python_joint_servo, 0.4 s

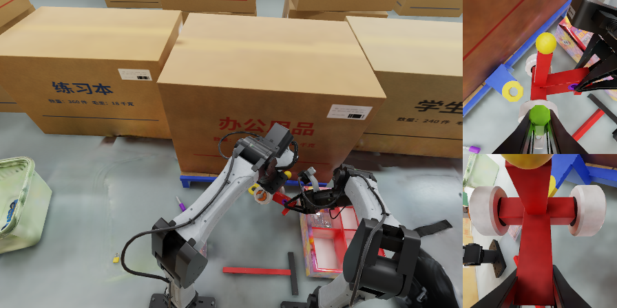R joints -13 97 71 -74 -55 -48, 293 -126 166, 9 82 -56, 53 -52 -67, 28. L joints -37 101 110 -74 3 8, 319 -51 259, 30 -29 -91, -71 -70 -1, 15. Camera -57 55 863, 62 2 -79, 5 -100 1
right.servo_j([-0.224, 1.699, 1.238, -1.289, -0.963, -0.833])
right.gripper.move(0.028)
left.servo_j([-0.641, 1.771, 1.917, -1.292, 0.052, 0.136])
left.gripper.move(0.015)

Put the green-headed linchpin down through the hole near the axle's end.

right.servo_j([-0.224, 1.699, 1.238, -1.291, -0.963, -0.833])
right.gripper.move(0.000)
left.servo_j([-0.631, 1.727, 1.840, -1.244, 0.063, 0.144])
left.gripper.move(0.000)
